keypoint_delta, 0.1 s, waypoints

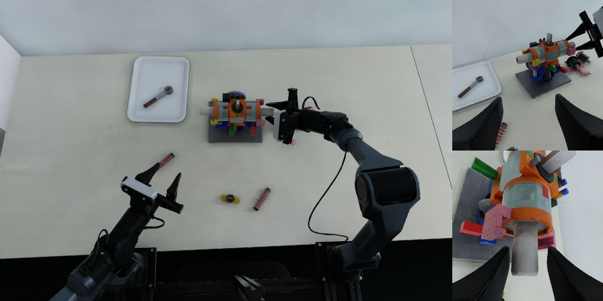R 143 852 432, -70 51 50, 1 -69 72, 37. L -142 784 220, 43 24 87, 90 0 -44, 61. Camera 993, 1 94 34, 100 -1 0

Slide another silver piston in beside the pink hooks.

R521490486500503496499497503 L500499500504502498496503501
